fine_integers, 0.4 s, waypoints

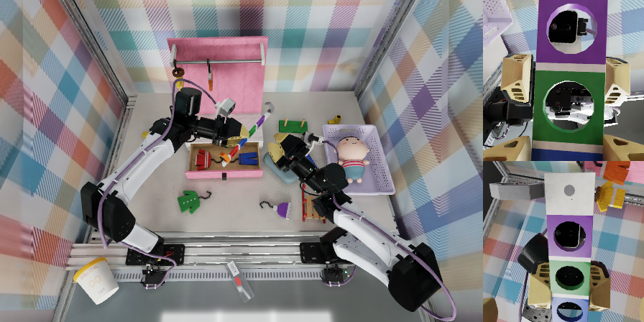R 250 -96 344, 63 72 28, 29 11 -95, 78. L 261 -9 353, -17 -97 -17, -22 -13 97, 37. Camera -161 1 954, 50 0 -87, -1 -100 -1
25022,-9594,34385,-12707,3775,-7366,7756,26141,-936,35282,17143,-3217,216,3676

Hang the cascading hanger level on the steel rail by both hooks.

25048,-9579,34440,-12698,3769,-7370,7740,26147,-1051,35894,16988,-3387,290,0
